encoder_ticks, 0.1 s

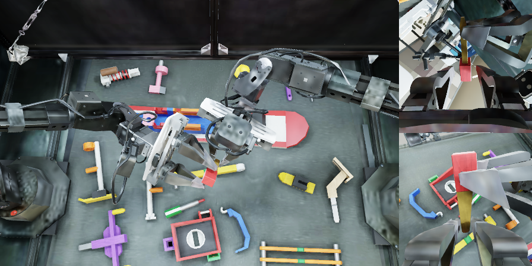R joints -27 11 1 47 76 -105, 53 -12 203, -59 38 -71, 43 89 13, 11. L joints 25 4 38 68 -67 0, 14 9 241, -55 -84 0, 61 -40 69, 34. Camera -127 -7 849, 35 5 -94, 3 -100 -4
1742,2177,2059,2588,2908,850,11,2334,2097,2476,2819,1282,2044,34

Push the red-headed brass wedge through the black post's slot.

1742,2177,2059,2588,2908,850,0,2330,2103,2471,2817,1287,2039,34
